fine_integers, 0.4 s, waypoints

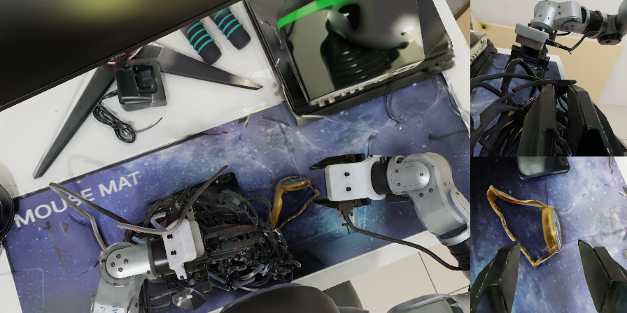R 201 -136 70, 23 67 -71, 97 -23 9, 45. L 157 -5 177, -10 -99 -4, -98 9 16, 10. Camera 158 17 843, 16 -5 -99, -32 -95 0
20091,-13645,6990,-19965,-16300,-9036,4536,15744,-488,17652,12478,-11695,10009,986

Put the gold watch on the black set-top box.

21029,-10687,4060,-20079,-16070,-9189,4508,15734,-499,17637,12471,-11698,9998,0
